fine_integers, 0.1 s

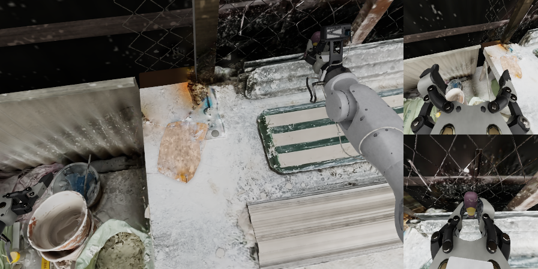R 758 -417 196, 99 0 -17, 0 -100 1, 27. L 460 354 271, 93 -24 -27, -25 -97 -1, 121. Camera 226 6 839, 41 -6 -91, -16 -99 0
75829,-41663,19558,23944,49,20228,2682,46014,35368,27119,23731,-3109,18008,12060

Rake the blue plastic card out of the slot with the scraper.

75812,-38923,19562,24020,67,20282,0,46014,35367,27119,23731,-3109,18008,12060
